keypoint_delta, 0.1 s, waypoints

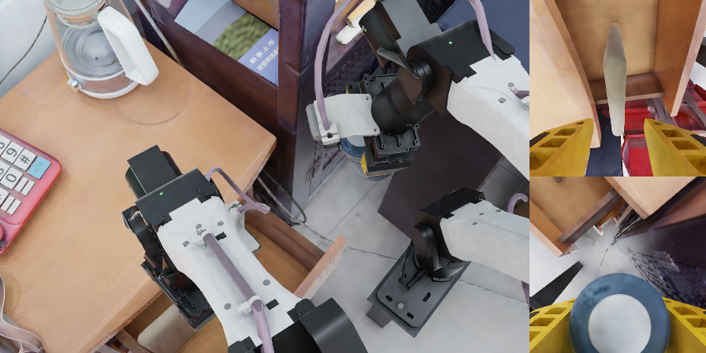R 132 732 363, -26 96 10, -20 -16 97, 63. L -103 777 159, -14 98 -17, 67 -3 -74, 47. Camera 833, 0 92 38, 100 0 0

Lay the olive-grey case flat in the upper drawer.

R500500500492493540509506460 L505530494497501505503499499
